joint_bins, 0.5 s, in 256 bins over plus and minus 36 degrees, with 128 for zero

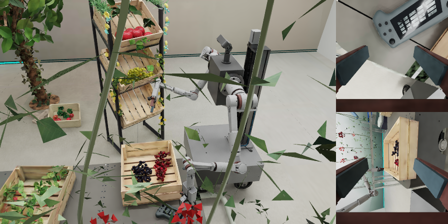R joints 121 -96 -72 -79 57 97 10, 540 -85 279, 25 91 -33, 0 -34 -94, 77. L joints -90 -53 72 -99 -37 108 -17, 369 730 113, 0 -1 -100, 44 -90 1, 76. Camera 582 1624 1419, -8 -82 -56, -99 10 0

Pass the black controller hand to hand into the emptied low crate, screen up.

128 128 128 128 128 128 128 254 132 125 131 132 134 116 129 116
